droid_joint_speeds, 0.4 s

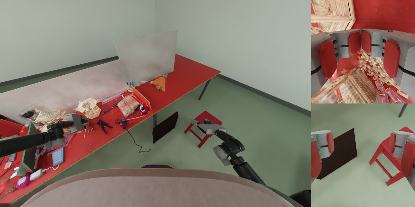R joints -108 92 -112 109 -28 -48 -154, 538 -407 60, 75 0 -67, -1 -100 -2, 106. L joints -100 -35 147 -70 2 28 -5, 543 726 14, 54 29 -79, -72 -33 -61, 10. Torso joints 130. Base. Camera 81 1 808, 67 2 -74, 1 -100 -1

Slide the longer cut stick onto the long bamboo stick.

[0.00, 0.00, 0.00, 0.00, 0.00, 0.00, 0.00, 0.00, 0.28, 0.00, -0.37, -0.21, 0.01, 0.05, -0.19, 0.91, 0.000, 0.000, 0.000, 0.000]
